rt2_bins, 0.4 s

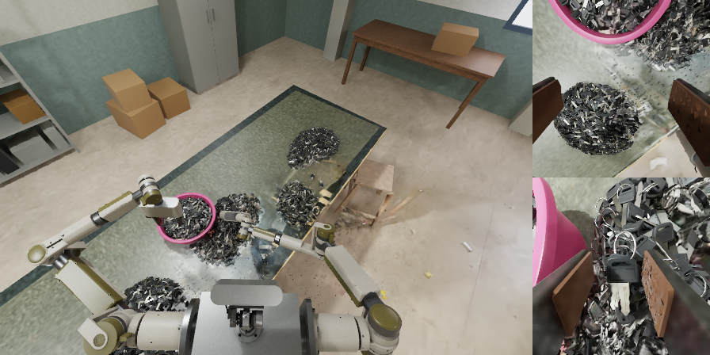R 632 175 86, 53 45 -72, 18 -89 -43, 37. L 415 374 372, 1 2 -100, -1 -100 -2, 84. Camera -97 -32 1324, 63 -1 -78, 1 -100 2

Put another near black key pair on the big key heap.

0 128 128 128 128 128 128 123 128 128 128 128 128 128 0
